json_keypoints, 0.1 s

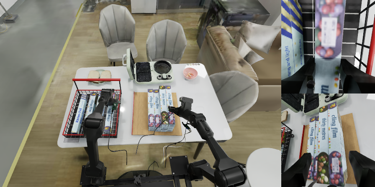R 321 -198 237, 67 24 -70, -2 -94 -34, 68. L 458 248 76, 17 5 -98, -7 -100 -6, 37. Camera -118 30 1055, 57 -1 -82, -4 -100 -1
{"right": {"points": [239.9, -226.8, 320.9, 321.7, -156.7, 252.2, 319.9, -239.0, 222.0]}, "left": {"points": [437.9, 242.1, 193.7, 456.4, 219.5, 73.8, 460.2, 276.6, 77.3]}}

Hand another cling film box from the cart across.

{"right": {"points": [239.8, -226.8, 321.1, 321.7, -156.7, 252.5, 319.9, -239.0, 222.2]}, "left": {"points": [433.4, 243.1, 207.6, 452.3, 226.4, 88.4, 454.7, 268.1, 90.3]}}
